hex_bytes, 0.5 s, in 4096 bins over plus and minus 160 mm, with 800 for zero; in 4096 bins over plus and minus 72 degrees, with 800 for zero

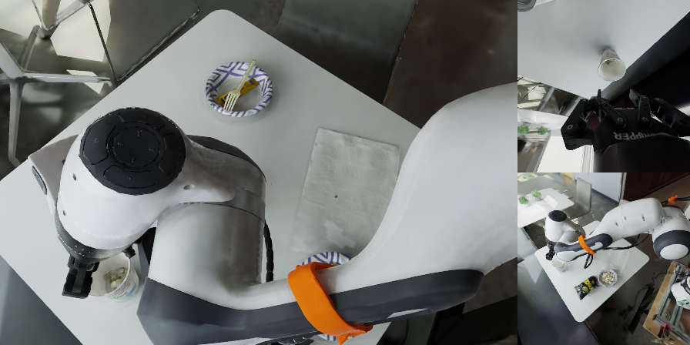R -236 558 161, -43 90 4, -9 0 -100, 68. Camera 765, 0 89 45, 100 -1 0

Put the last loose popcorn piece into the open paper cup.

8008047FE800800800348
